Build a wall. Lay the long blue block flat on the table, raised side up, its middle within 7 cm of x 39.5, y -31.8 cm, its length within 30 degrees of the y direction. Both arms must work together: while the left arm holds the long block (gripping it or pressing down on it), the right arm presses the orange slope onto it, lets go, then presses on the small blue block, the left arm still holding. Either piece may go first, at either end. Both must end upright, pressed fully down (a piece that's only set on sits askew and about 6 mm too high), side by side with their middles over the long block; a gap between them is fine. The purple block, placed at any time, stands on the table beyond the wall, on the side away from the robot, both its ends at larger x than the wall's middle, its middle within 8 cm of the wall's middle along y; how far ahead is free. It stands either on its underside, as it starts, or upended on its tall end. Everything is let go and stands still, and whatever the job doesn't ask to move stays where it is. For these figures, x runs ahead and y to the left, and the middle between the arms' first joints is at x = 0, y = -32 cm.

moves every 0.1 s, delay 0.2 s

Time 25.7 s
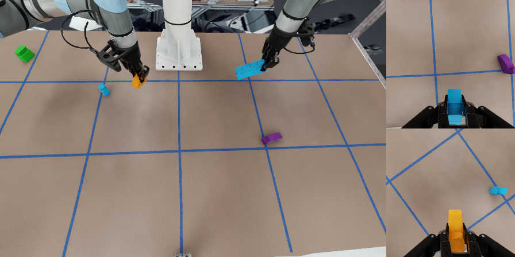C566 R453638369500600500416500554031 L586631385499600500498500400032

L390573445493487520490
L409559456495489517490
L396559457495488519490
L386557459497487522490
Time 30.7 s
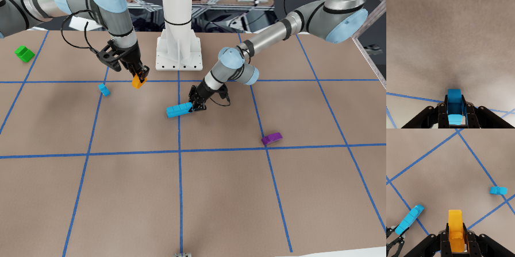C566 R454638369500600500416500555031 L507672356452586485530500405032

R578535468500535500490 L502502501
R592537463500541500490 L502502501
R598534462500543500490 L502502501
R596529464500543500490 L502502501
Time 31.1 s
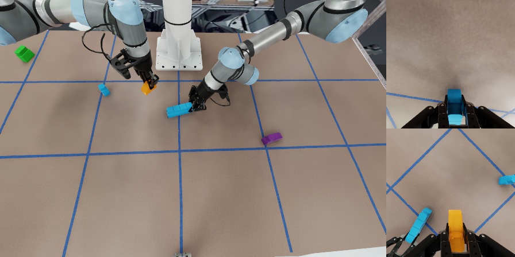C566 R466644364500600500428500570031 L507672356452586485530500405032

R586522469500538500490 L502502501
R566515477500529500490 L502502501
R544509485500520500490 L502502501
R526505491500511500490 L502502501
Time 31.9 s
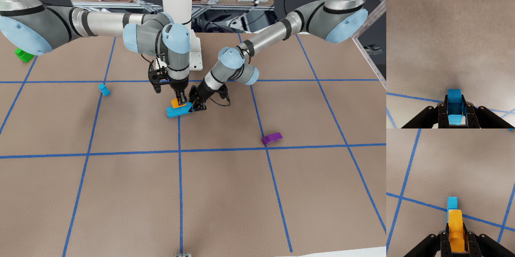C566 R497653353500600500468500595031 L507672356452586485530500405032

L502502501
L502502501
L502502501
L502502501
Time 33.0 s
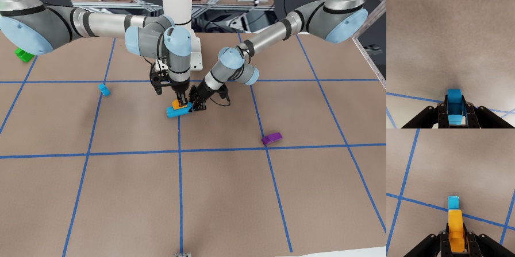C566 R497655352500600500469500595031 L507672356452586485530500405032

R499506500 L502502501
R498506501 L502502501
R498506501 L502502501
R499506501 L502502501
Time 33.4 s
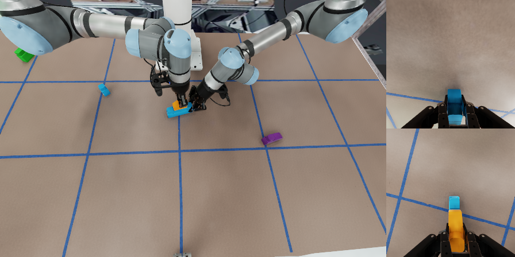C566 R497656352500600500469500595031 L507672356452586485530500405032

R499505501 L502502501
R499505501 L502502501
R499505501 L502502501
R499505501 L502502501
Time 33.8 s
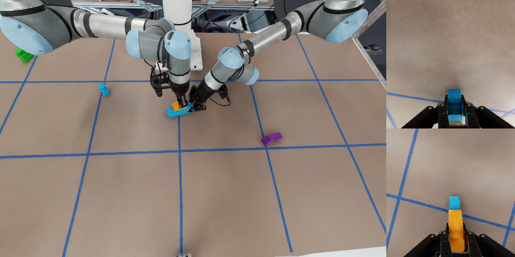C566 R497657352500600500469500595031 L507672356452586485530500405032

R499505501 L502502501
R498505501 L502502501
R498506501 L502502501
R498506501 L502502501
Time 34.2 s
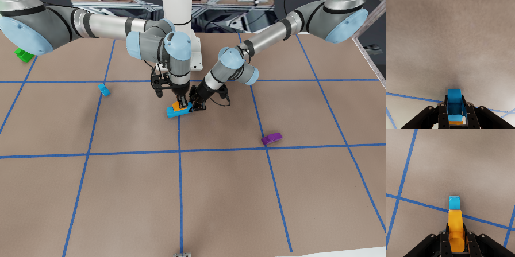C566 R498657352500600500469500595031 L507672356452586485530500405032

R499506501 L502502501
R499506501 L502502501
R499506501 L502502501
R499505502 L502502501
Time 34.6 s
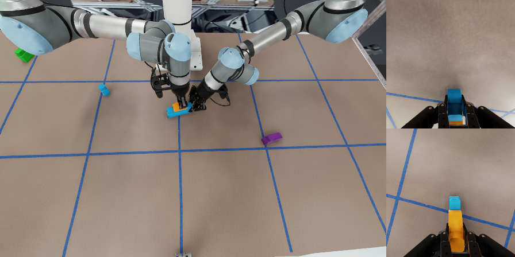C566 R497658351500600500469500595031 L507672356452586485530500405032

R499505502 L502502501
R499506502 L502502501
R498505501 L502502501
R498506501 L502502501
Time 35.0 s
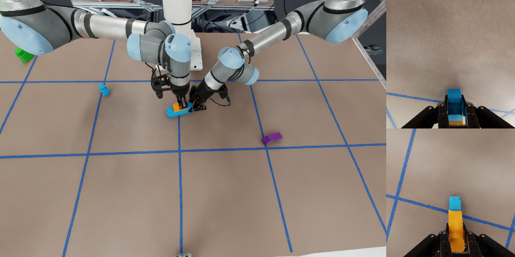C566 R498659352500600500469500595031 L507672356452586485530500405032

R498506501 L502502501
R498506501 L502502501
R499506501 L502502501
R499505501 L502502501
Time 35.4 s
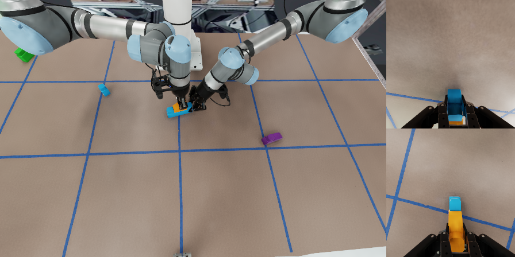C566 R498660351500600500469500595031 L507672356452586485530500405032

R499504501 L502502501
R499503501 L501502501
R499502501 L501502501
R499501501 L501502501
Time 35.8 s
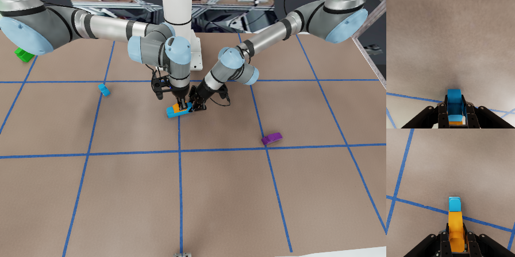C566 R497661352500600500469500595031 L507672356452586485530500405032

R499501501 L501502501
L501502501
L501502501
L502502501
L502502501
L502502500
R500501501 L502502500
R500502501 L502502500
R500503500 L502502500
R500504500 L502502500
R500503500 L502502500
R500503500 L502502500
R500503500 L502502500
R500503500 L502502500
R500503500 L502502500
R500503500 L502502500
R500502500 L502501500
R500502500 L502501500
R500502500 L502501500
R500502500500500500540 L502501500
R500502500500500500540 L502501500
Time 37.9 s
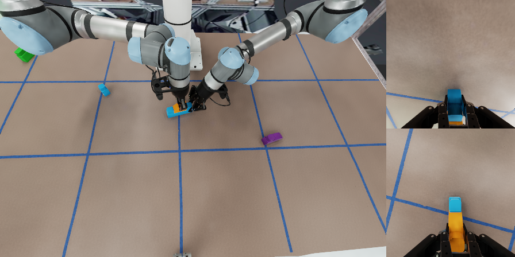C566 R497662352500600500469501595031 L507672356452586485530500405032

R500502500500500500540 L502502500
R500502500500500500540 L502502500
R498491500500501500535 L502502500
R496482501500502500521 L502502500
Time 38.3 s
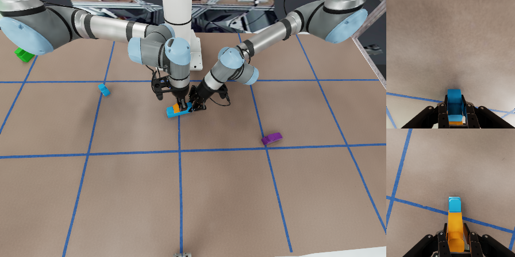C566 R497662352500600500469500595047 L507672356452586485530500405032

R484469504500507500507 L502502500
R472459506500512500500 L502502500
R459455509500517500500 L502502500
R451454511500521500500 L502502500
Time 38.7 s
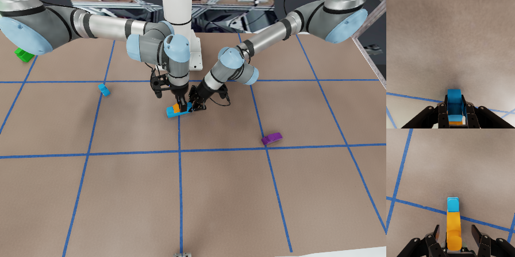C566 R496659353500600500471500596075 L507672356452586485530500405032

R452460511500521500500 L502502500
R456465510500519500500 L502502500
R468475507500514500500 L502502500
R479484504500509500500 L502502500
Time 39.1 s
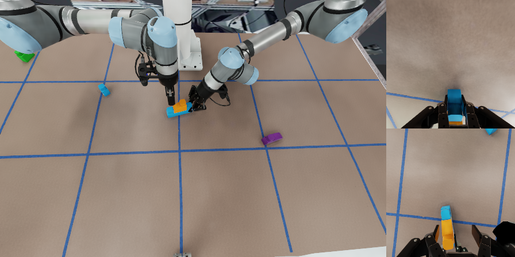C566 R485649355500600500486500599075 L507672356452586485530500405032

R488490502500505500500 L502502500
R494494500 L502502500
R497497499 L502502500
R499498499 L502502500
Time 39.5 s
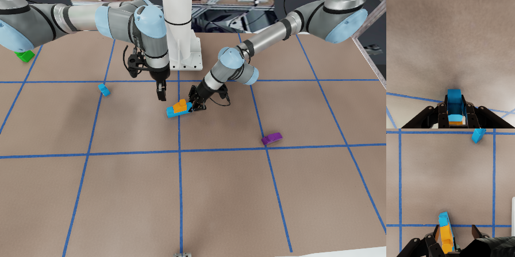C566 R479645357500600500495500600075 L507672356452586485530500405032

R500498499 L502502500
L502502500
L502502500
L502502500
L502502500
R496503501500501500500 L502502500
R481511503500506500500 L502502500
R458522506500513500500 L502502500
R430533512500521500500 L502502500
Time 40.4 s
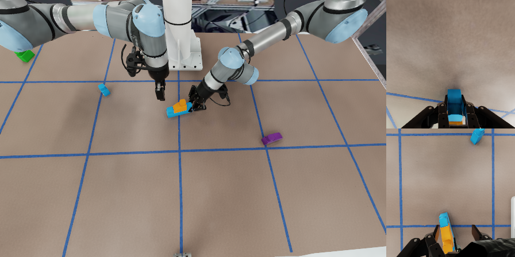C566 R478644357500600500496500600075 L507672356452586485530500405032

R404540518500528500500 L502502500
R382541525500535500500 L502502500
R403531521500528500500 L502502500
R394525526500531500500 L502502500
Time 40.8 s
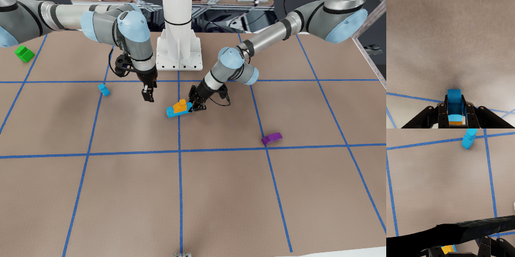C566 R464651359500600500512500599075 L507672356452586485530500405032

R388517531500534500500 L502502500
R379510536500537500500 L502502500
R404505530500530500500 L502502500
R407497531500529500500 L502502500
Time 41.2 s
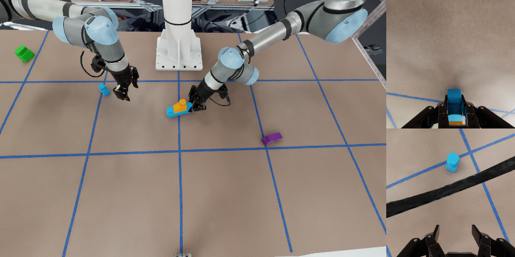C566 R438658365500600500538500592075 L507672356452586485530500405032

R416491530500527500500 L502502500
R424488528500525500500 L502502500
R440488523500521500500 L502502500
R460491516500514500500 L502502500
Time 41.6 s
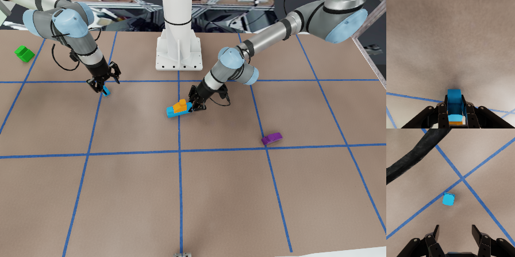C566 R414658372500600500560500580075 L507672356452586485530500405032

R476495510500508500500 L502502500
R488497506500504500500 L502502500
R494499503 L502502500
R497500502 L502502500
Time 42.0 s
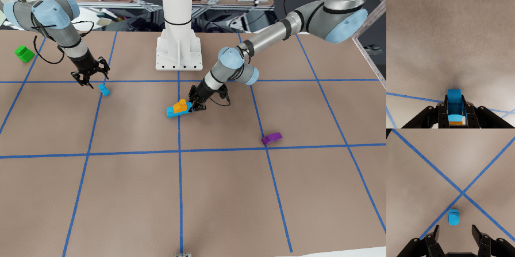C566 R403655376500600500571500570075 L507672356452586485530500405032

L502502500
L502502500
L502502500
L502502500
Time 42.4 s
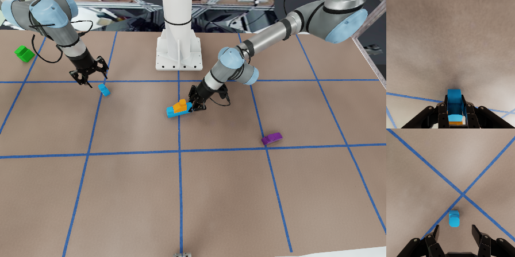C566 R401655377500600500572500570075 L507672356452586485530500405032

L502502500
L502502500
R501517499 L502502500
R500548499 L502502500
R499564499500501500500 L502502500
R499556499 L502501500
R499540500 L502501500
R499523500 L502502500
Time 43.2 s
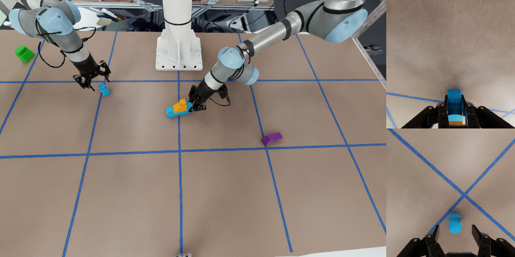C566 R401663377500600500572500570075 L507672356452586485530500405032

R500512500 L502501500
R500506500 L502502500
R500503499 L502502500
L502502500
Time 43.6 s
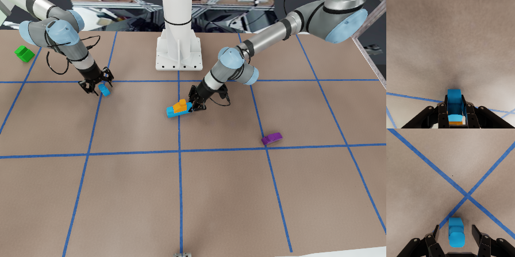C566 R401671377500600500572500569075 L507672356452586485530500405032

L502502500
L502502500
L502502500
L502502500
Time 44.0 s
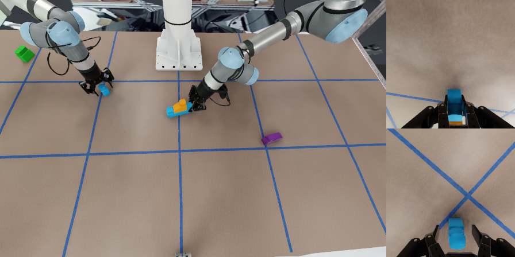C566 R401671377500600500572500569075 L507672356452586485530500405032

R500499500500500500460 L502501500
R500499500500500500460 L502502500
R500499500500500500460 L502502500
R500500501 L502502500
R500499501500500500460 L502502500
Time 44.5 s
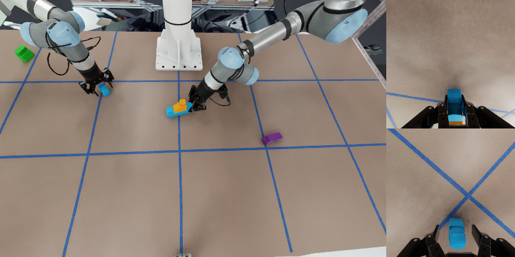C566 R401671376500600500572500569069 L507672356452586485530500405032

R500500501500500500467 L502501500
R500500501500500500479 L502501500
R499501500500500500480 L502502500
R504491499500498500483 L502502500
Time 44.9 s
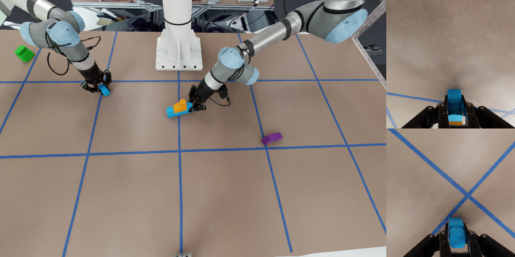C566 R401671376500600500572500569033 L507672356452586485530500405032

R509480497500496500483 L502502500
R525468491500490500483 L502502500
R540459485500485500490 L502501500
R554454481500480500490 L502502500
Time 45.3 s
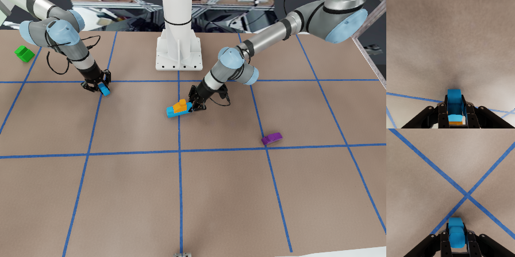C566 R402669376500600500571500570031 L507672356452586485530500405032

R562451478500477500490 L502501500
R567450477500475500490 L502501500
R569449476500474500490 L502501500
R569449475500474500490 L502502500
